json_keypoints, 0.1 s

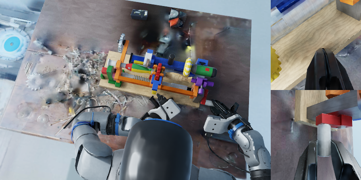R 259 -172 52, 68 53 -51, 61 -2 79, 17. L 255 -35 25, 81 -41 -42, -55 -78 -30, 0. Camera -1 41 859, 31 6 -95, 19 -98 0
{"right": {"points": [177.7, -235.8, 113.1, 247.6, -171.8, 37.2, 269.9, -172.4, 66.1]}, "left": {"points": [157.5, 13.4, 75.7, 249.2, -43.1, 21.8, 260.2, -27.5, 27.8]}}

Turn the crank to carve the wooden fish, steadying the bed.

{"right": {"points": [178.0, -233.0, 135.4, 254.6, -165.9, 71.0, 266.4, -166.5, 87.6]}, "left": {"points": [148.1, 17.2, 61.8, 232.9, -38.3, -3.1, 244.9, -23.5, 2.9]}}
